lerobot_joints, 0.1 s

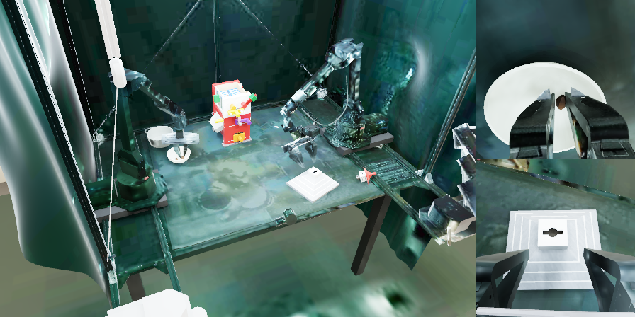R joints 3 11 30 47 69 -129, -157 -163 95, -68 -20 -71, -28 96 0, 55. L joints 38 4 46 1 40 -35, 163 255 17, 0 0 -100, -32 -95 0, 10. Camera -1021 484 936, 73 -30 -62, -38 -93 0
{"right_j1.pos": 2.8, "right_j2.pos": 11.3, "right_j3.pos": 29.7, "right_j4.pos": 47.4, "right_j5.pos": 68.5, "right_j6.pos": -129.0, "right_grip.pos": 99, "left_j1.pos": 38.4, "left_j2.pos": 4.2, "left_j3.pos": 45.7, "left_j4.pos": 1.0, "left_j5.pos": 39.8, "left_j6.pos": -34.8, "left_grip.pos": 18}

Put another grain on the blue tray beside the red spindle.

{"right_j1.pos": 2.8, "right_j2.pos": 11.3, "right_j3.pos": 29.7, "right_j4.pos": 47.4, "right_j5.pos": 68.5, "right_j6.pos": -129.0, "right_grip.pos": 100, "left_j1.pos": 38.4, "left_j2.pos": 3.0, "left_j3.pos": 45.3, "left_j4.pos": 1.0, "left_j5.pos": 41.2, "left_j6.pos": -34.8, "left_grip.pos": 0}
